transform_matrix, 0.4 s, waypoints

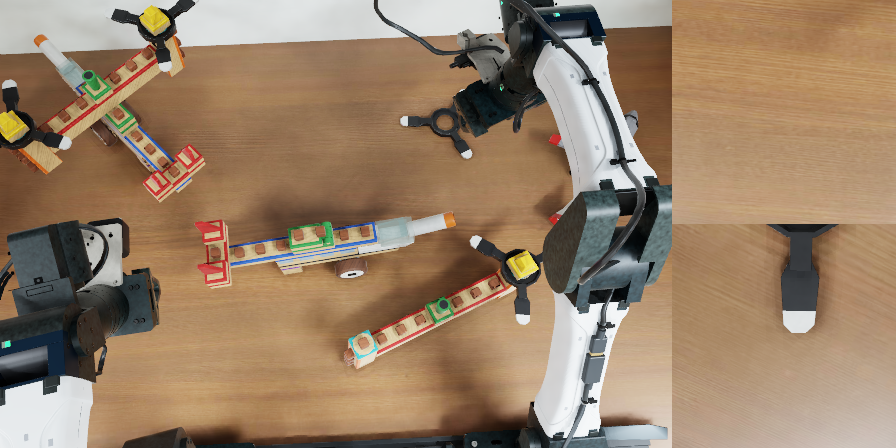R 487 -222 156, 19 7 -98, 42 -91 2, 81. L 216 282 208, 42 5 -91, 11 -99 0, 55. Camera 30 27 893, 36 -1 -93, -5 -100 -1
right matrix: 0.888 0.419 0.189 0.487 0.414 -0.908 0.071 -0.222 0.201 0.015 -0.979 0.156; gripper: 0.081
left matrix: 0.903 0.110 0.415 0.216 0.099 -0.994 0.047 0.282 0.418 -0.001 -0.909 0.208; gripper: 0.055

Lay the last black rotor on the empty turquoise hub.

right matrix: 0.875 0.426 0.231 0.554 0.412 -0.905 0.109 -0.201 0.255 0.000 -0.967 0.088; gripper: 0.082
left matrix: 0.903 0.110 0.416 0.216 0.100 -0.994 0.046 0.282 0.419 0.000 -0.908 0.208; gripper: 0.056
